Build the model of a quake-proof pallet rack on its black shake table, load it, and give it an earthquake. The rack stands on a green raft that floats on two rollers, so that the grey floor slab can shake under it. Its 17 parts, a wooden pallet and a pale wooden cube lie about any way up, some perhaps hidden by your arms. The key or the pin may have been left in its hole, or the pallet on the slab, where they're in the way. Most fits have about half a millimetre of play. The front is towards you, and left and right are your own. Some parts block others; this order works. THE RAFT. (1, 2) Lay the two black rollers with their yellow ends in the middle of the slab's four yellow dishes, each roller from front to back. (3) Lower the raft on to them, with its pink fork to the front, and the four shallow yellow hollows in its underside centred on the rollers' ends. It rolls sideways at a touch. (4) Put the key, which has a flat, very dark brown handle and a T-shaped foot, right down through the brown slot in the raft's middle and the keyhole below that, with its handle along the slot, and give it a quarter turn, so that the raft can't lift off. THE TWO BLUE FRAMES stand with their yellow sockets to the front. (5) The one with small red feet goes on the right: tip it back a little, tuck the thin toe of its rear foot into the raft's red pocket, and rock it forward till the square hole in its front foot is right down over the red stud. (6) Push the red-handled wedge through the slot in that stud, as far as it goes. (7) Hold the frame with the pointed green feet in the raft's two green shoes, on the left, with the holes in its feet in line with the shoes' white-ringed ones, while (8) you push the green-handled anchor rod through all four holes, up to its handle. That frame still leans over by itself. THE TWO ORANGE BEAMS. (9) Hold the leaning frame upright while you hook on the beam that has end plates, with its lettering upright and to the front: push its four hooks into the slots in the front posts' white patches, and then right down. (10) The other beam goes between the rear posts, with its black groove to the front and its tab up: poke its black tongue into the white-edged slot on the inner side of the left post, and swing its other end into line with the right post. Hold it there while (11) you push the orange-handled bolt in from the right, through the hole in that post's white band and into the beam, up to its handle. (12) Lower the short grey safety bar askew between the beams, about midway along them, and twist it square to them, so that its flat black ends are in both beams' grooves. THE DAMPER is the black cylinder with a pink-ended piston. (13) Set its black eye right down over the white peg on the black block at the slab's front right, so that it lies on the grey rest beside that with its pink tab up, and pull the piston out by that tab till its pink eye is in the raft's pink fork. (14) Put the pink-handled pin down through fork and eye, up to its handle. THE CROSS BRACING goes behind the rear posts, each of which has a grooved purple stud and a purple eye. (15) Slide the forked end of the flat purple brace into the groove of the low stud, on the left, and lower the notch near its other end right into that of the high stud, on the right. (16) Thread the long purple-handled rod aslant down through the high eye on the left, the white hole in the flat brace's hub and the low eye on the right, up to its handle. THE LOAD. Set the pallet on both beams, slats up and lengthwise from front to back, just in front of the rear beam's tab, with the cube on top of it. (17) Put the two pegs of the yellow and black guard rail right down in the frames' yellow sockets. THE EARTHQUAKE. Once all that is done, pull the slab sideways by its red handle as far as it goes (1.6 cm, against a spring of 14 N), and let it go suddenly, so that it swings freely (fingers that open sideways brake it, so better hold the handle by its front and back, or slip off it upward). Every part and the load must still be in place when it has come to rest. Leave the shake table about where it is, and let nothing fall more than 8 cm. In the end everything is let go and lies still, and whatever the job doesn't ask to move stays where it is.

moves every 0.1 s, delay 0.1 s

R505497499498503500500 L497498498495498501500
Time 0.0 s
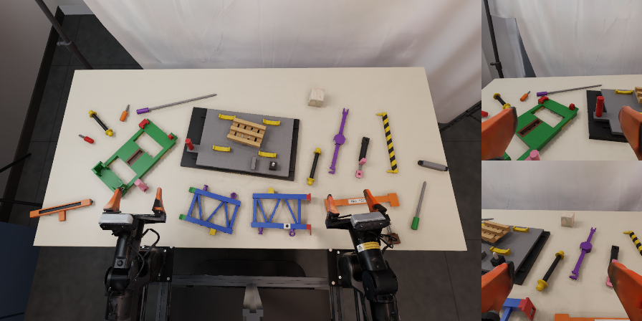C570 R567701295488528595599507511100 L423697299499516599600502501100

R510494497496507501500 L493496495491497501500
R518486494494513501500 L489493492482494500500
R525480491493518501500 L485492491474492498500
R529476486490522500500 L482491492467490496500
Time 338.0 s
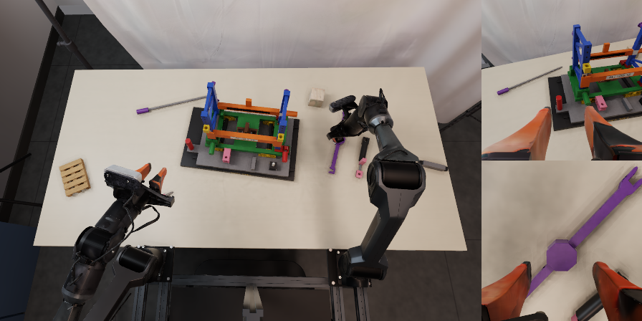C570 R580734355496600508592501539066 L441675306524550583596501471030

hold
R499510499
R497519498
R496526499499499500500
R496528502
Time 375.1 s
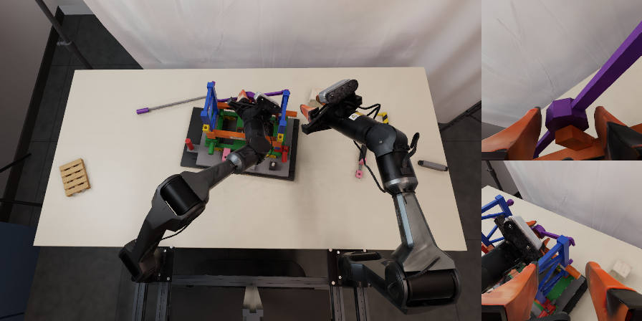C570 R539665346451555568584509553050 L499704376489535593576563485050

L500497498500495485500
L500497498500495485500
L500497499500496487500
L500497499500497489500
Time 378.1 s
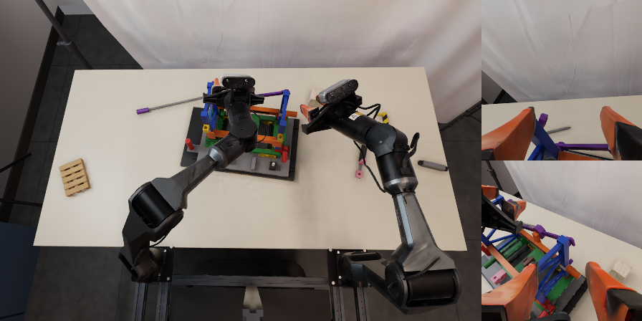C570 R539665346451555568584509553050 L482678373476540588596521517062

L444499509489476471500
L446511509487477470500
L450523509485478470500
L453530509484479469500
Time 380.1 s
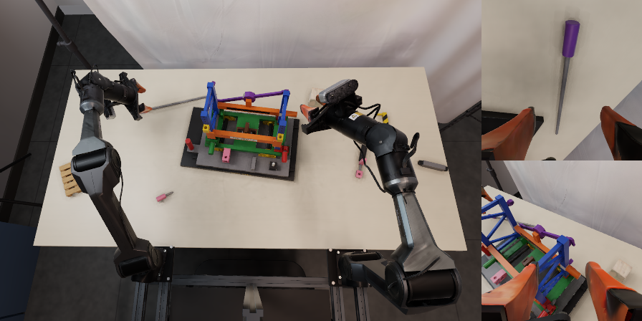C570 R539665346451555568584509553050 L407725385537587532461484591062

L469532497495479480500
L476527497496482483500
L487522498497488488500
L494518499497493492500
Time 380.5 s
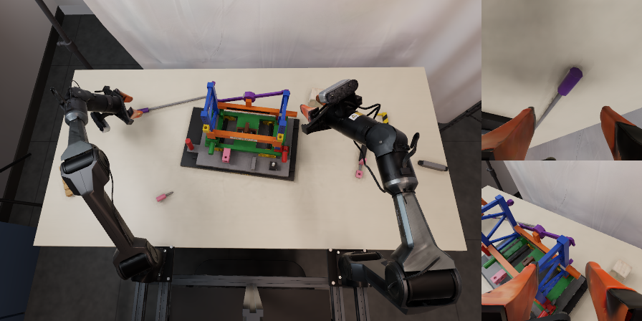C570 R539665346451555568584509553050 L396733384546580538439498579062

L499513499498497496500
L501510500499498497500
L501507501
L501507500
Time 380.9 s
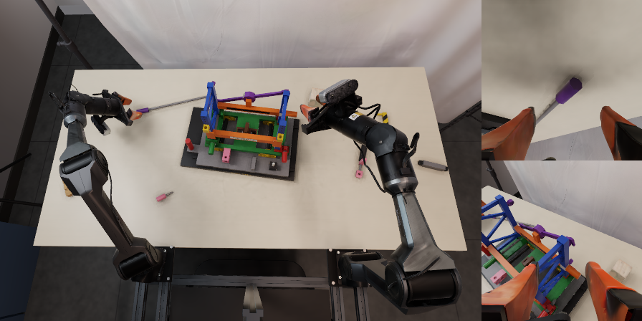C570 R539665346451555568584509553050 L395735384548579538436502577062

L500507499
L500507499
L500506500
L500506499
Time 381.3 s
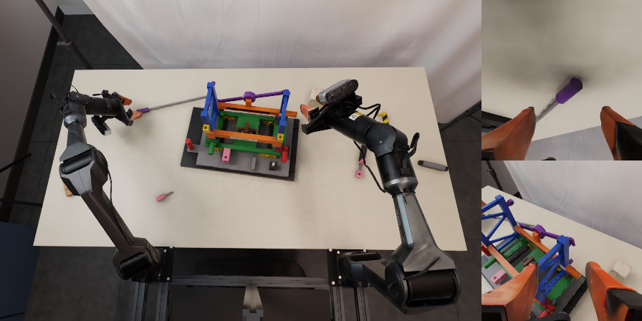C570 R539665346451555568584509553050 L395736384548578539435503576062

L501504499
hold
hold
hold
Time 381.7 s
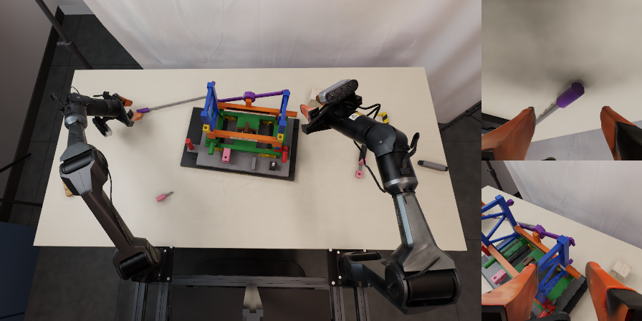C570 R539665346451555568584509553050 L395737384549578539435504576062

hold
L506505505500501501500
L512511509501502501500
L515513514502502501500
L516513517503501502500
L512512514502500501500
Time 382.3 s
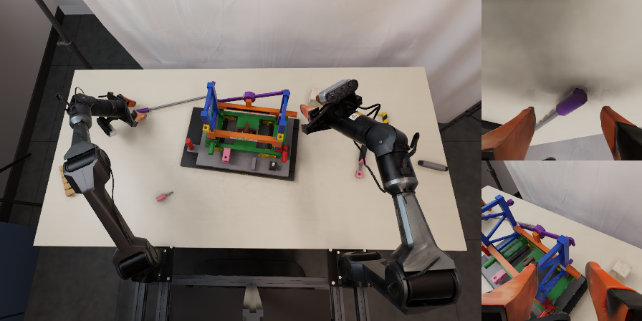C570 R539665346451555568584509553050 L398741386549578538435503576062

L507512509500499500500
L504507505
L502502503
L502499502
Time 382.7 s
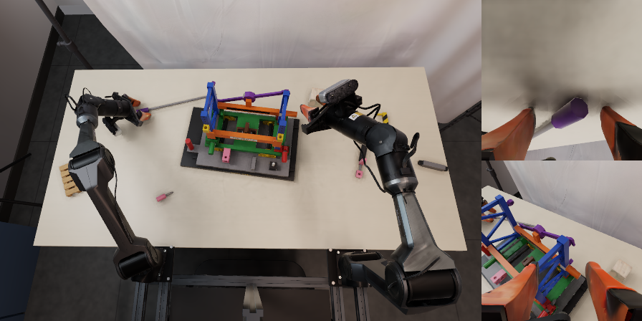C570 R539665346451555568584509553050 L399745388548578539435502576062

L503499502
L503499502500500500460
L503499502500500500460
L503499501500500500460
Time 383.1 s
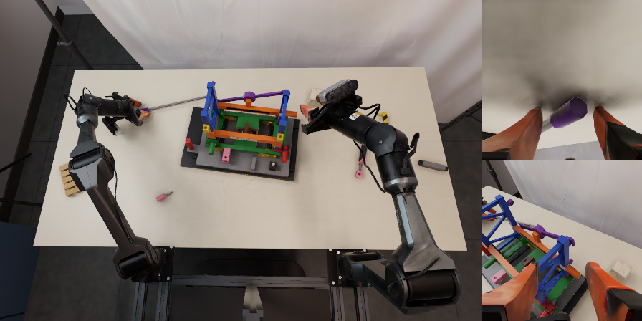C570 R539665346451555568584509553050 L399745388548578539434502575039

L502499501500500500471
L500499501500500500483
L500499500500500500484
L501499499500500500484
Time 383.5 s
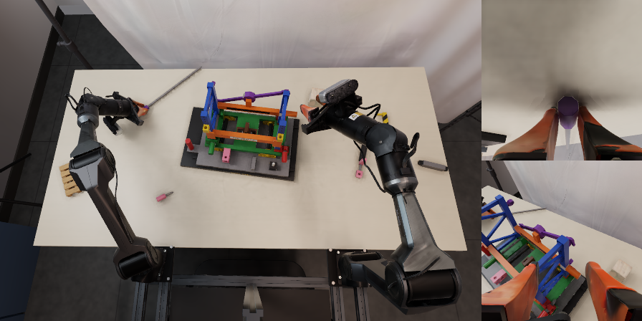C570 R539665346451555568584509553050 L400745389548578540434502575016

L501499499500500500484
hold
hold
hold
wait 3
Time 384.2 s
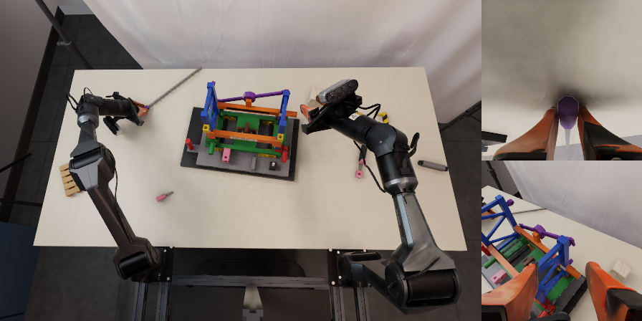C570 R539665346451555568584509553050 L400745389548578540434502575016

hold
L497496495
L495491489501498500490
L494491484501497501490
L492491484502496501490
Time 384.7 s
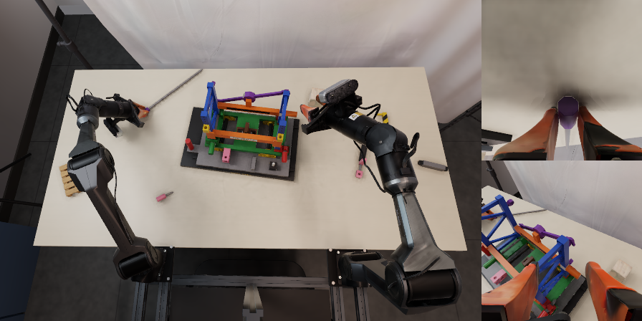C570 R539665346451555568584509553050 L401745387548579538434504575016

L492491485502495501490
L491492484502495501490
L492495483502495501490
L492497482502495500490
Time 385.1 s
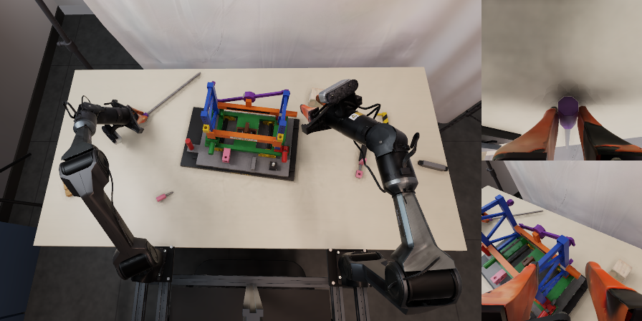C570 R539665346451555568584509553050 L400744379546579540431504572016

L492499482502495500490
L493499482502495500490
L495502487502495501490
L496504492502496501490
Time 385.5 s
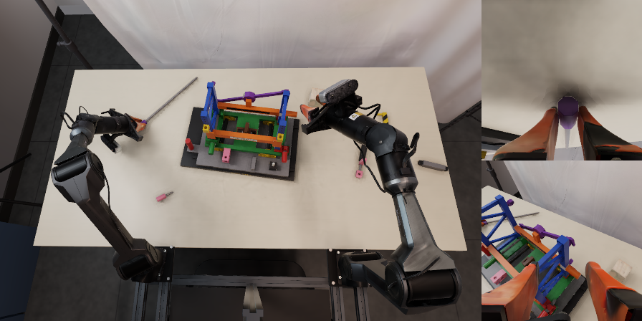C570 R539665346451555568584509553050 L400745372545579542428504569016

L496502498502497501490
L496501500
L495500500
L496500500
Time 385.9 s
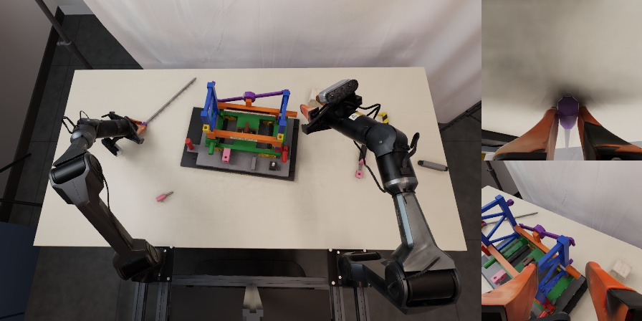C570 R539665346451555568584509553050 L400745371543578544426502568016

L496500500
L496500500
L496501500
L496500500
L497500500
hold
L499500500500500500518
L499500500500500500518
L499500500500500500514
hold
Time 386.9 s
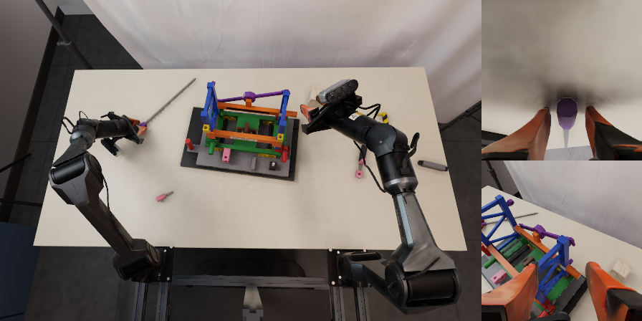C570 R539665346451555568584509553050 L399745371543578545426502567032

hold
hold
L502500500
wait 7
L501499501498501502500
L501497502496501505500
